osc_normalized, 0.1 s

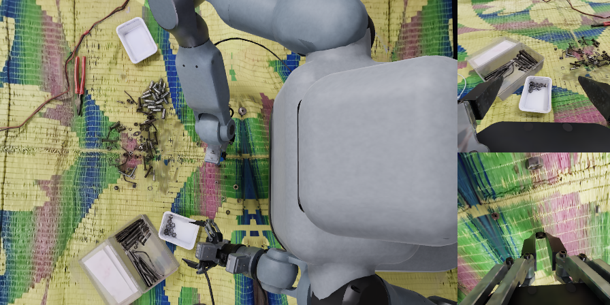R 194 -99 18, -4 1 -100, 98 -20 -4, 15. L 292 202 223, 79 -14 -59, -18 -98 -1, 101. Camera 174 20 1358, 0 -6 -100, -100 0 0

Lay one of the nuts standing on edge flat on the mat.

[0.014, -0.006, -0.005, 0.005, -0.007, -0.005, 0.79, 0.000, 0.000, 0.000, 0.000, 0.000, 0.000, -1.00]
